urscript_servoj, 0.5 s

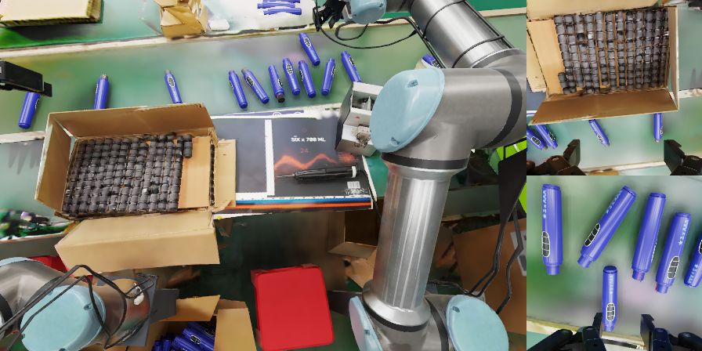R joints 93 -42 51 -121 -84 -16, 886 -183 184, 36 13 -93, -33 94 0, 44. L joints 72 -125 112 -103 -81 -16, 378 441 412, 45 2 -89, 0 100 2, 87. Camera 70 8 758, 40 1 -92, 2 -100 0
servoj([1.6161, -0.7259, 0.8879, -2.1033, -1.4613, -0.2738]) # right
rq_move(127) # right
servoj([1.2523, -2.1856, 1.9629, -1.7899, -1.4161, -0.2817]) # left
rq_move(2) # left

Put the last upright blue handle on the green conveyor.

halt
